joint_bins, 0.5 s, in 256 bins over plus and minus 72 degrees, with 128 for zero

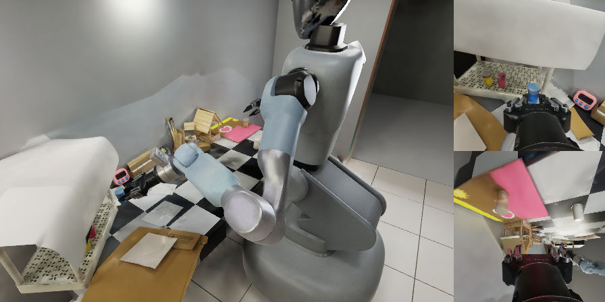R joints -36 8 -24 87 -118 -22 52, 438 -292 136, 40 84 -37, -91 42 -1, 56. L joints 79 -39 -31 -117 -79 4 -62, 447 514 101, 66 52 -54, 68 -72 14, 27. Camera -272 865 731, 50 -68 -53, -81 -59 0

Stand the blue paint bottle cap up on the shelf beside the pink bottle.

127 140 136 94 119 131 144 137 104 120 138 155 139 133 119 34
